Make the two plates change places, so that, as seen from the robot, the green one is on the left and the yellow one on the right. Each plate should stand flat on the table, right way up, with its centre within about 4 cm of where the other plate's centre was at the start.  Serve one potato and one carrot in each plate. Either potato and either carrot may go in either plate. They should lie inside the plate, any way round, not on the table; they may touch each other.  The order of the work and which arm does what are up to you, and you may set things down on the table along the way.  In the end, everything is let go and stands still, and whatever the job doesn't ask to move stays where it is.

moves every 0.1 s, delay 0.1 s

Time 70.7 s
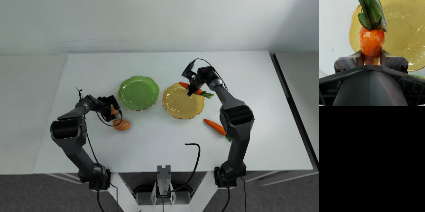C561 R534723395489595529446519418028 L428742373521593528451485586087

R472553497 L509513485493499496460
R488548498 L509512485493499496460
R496535500 L508512485493499496460
R498527501 L508512485493499496460
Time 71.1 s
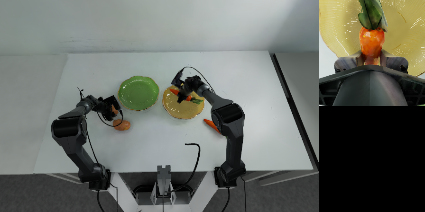C561 R528738394490595529447519417028 L429742373521594528451485586058

R497518500 L508511485494499496460
R498513499 L508511485493499496460
R498509498499499500520 L509498485493499497490
R498508498499499499520 L509484484493499497490
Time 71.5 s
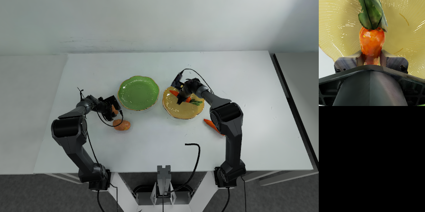C561 R528740394489595530447520418031 L429742373521593528450486586058

R498508498499499499515 L519464493494495499490
R498508498 L530448503496491500490
R500496493 L534457507496489501490
R501483489 L532472506496488501490
